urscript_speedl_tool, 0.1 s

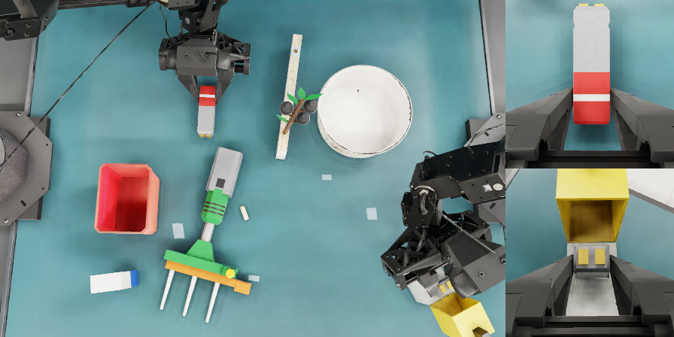R 289 705 -35, 33 69 -65, -89 0 -45, 28. L -83 766 297, -5 84 -53, -100 -3 5, 28. Camera 791, 0 98 20, 100 0 0

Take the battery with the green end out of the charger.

speedl(in_tool([0.067, -0.003, -0.062, 0.00, 0.00, 0.00]), a=5) # right
rq_move(196) # right
speedl(in_tool([0.000, 0.000, 0.000, 0.00, 0.00, 0.00]), a=5) # left
rq_move(193) # left
